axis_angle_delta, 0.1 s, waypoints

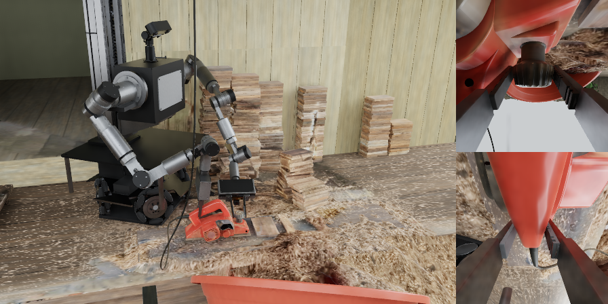R 301 -201 123, -12 -5 -99, 48 -88 -1, 29. L 447 -116 94, 38 -80 -47, 90 44 -2, 44. Camera 942 -1615 951, -32 88 -34, 94 34 0

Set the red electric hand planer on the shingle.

right position: 0.1 0.1 1.4; rotation: -0.13 -0.60 -0.79 1.4; gripper: 0.0
left position: 0.1 0.0 1.5; rotation: 0.00 -0.99 0.16 1.6; gripper: 0.0
